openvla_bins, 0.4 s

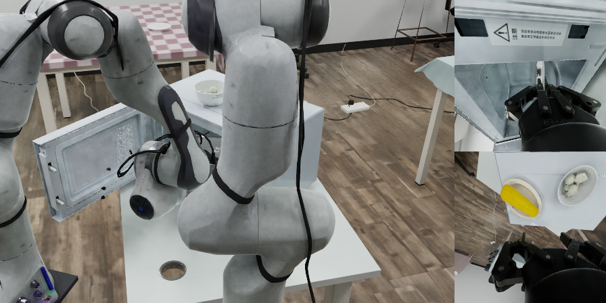R 81 -279 1294, 31 71 64, -75 -23 62, 88. L -39 30 1405, 47 -30 83, -9 92 38, 9. Camera 852, 0 -86 -52

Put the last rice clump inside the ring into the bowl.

128 128 128 128 128 128 255 128 128 128 128 128 128 0
